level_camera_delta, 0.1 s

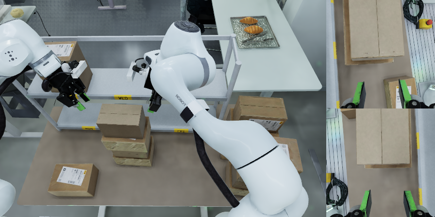R -79 653 465, -37 93 -5, 9 9 99, 45. L -347 658 486, 42 86 -27, -8 -26 -96, 46. Camera 1118, -5 82 56, 100 6 0

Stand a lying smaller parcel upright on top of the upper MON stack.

R499505498500499500501 L500504500500499501500
